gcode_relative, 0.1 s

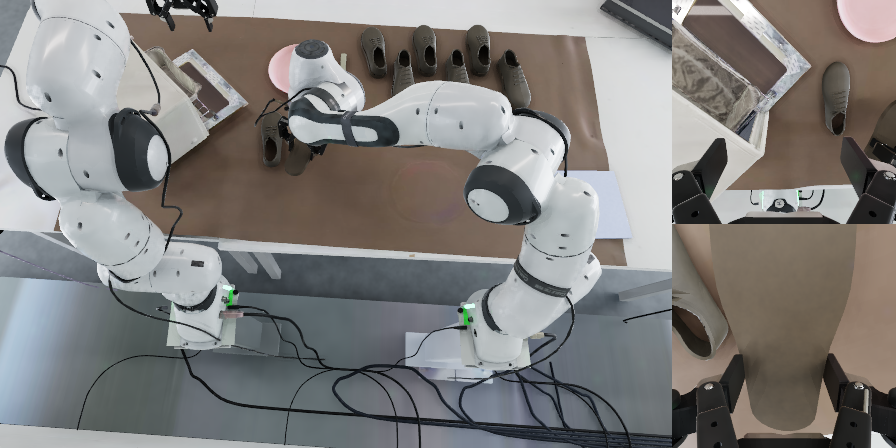R 375 151 93, -14 13 -98, -35 -93 -7, 62. L 555 409 332, -8 -3 -100, 0 -100 3, 88. Camera -180 20 1085, 33 2 -94, 6 -100 0

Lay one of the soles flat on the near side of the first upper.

T1 G91 G1 X-8.1 Y5.0 Z-0.1 A0.0 B0.1 C1.4 S22.8
